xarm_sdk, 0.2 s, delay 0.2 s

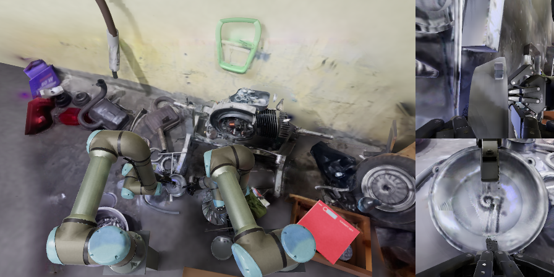R 435 130 15, 9 70 -70, 99 -13 0, 0. L 441 211 66, -6 -79 -60, -7 -60 80, 54. Camera -114 -8 1547, 52 -1 -85, -1 -100 0
right.set_servo_cartesian([435.5, 130.1, 14.6, 179.8, -45.3, 82.9])
right.set_gripper_position(4)
left.set_servo_cartesian([440.9, 210.5, 65.8, 127.1, -0.9, -5.3])
left.set_gripper_position(520)

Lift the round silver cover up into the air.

right.set_servo_cartesian([435.3, 130.1, 14.6, 179.9, -45.2, 83.0])
right.set_gripper_position(1)
left.set_servo_cartesian([440.8, 209.3, 63.4, 126.0, -0.1, -6.7])
left.set_gripper_position(449)
